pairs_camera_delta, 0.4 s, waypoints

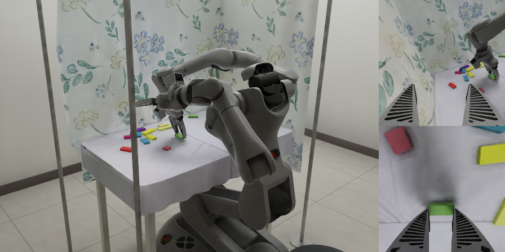R -47 36 2037, 26 80 54, -64 -27 72, 55. L -151 -81 1551, -57 10 82, 82 7 56, 119. Camera 765, 0 -94 -34

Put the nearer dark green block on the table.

R: position x=+0 y=+5 z=+0 rotation rx=-0.6 ry=+0.4 rz=+0.2 grip=+13
